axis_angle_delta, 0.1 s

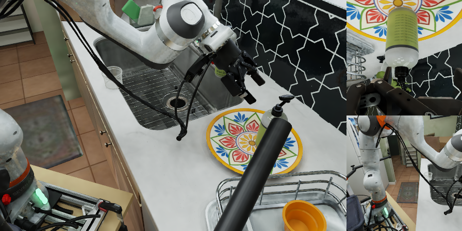R 614 346 418, 75 -12 -65, 17 99 1, 88. Camera 592 -307 884, -24 71 -67, 95 32 0

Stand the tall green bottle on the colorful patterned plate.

position: -3.3 2.8 2.0; rotation: -0.23 0.28 0.93 12.7
